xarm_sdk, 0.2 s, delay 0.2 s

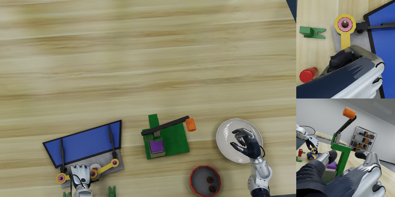R 289 -237 221, 17 95 27, 91 -26 32, 28, tips 12 74 136, 13 115 135, -1 78 86, -15 79 84, -29 84 78. L 216 320 58, 4 38 -92, 100 6 7, 16, tips -4 85 130, -7 114 131, 4 82 83, 18 84 81, 32 88 73. Camera 71 45 1030, 43 0 -90, -5 -100 -2
right.set_servo_cartesian([289.0, -237.2, 220.9, 49.8, -64.8, -152.9])
right.set_gripper_position(258)
right.move_thumb(12.4, 74.2, 135.9)
right.move_index(13.2, 114.7, 134.6)
right.move_middle(-0.6, 77.9, 85.7)
right.move_ring(-15.0, 79.4, 84.0)
right.move_little(-29.4, 83.9, 77.8)
left.set_servo_cartesian([216.5, 320.1, 58.2, 175.6, -22.4, 94.9])
left.set_gripper_position(143)
left.move_thumb(-3.8, 85.0, 130.2)
left.move_index(-6.9, 113.8, 130.9)
left.move_middle(3.8, 81.7, 83.3)
left.move_ring(18.0, 83.7, 80.8)
left.move_little(31.9, 88.1, 73.4)

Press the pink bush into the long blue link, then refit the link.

right.set_servo_cartesian([289.0, -237.0, 220.8, 49.9, -64.9, -152.9])
right.set_gripper_position(274)
right.move_thumb(12.3, 74.5, 135.8)
left.set_servo_cartesian([215.8, 319.5, 57.1, 175.7, -22.4, 94.9])
left.set_gripper_position(342)
left.move_thumb(-6.3, 76.5, 133.5)
left.move_index(-8.9, 122.4, 132.7)
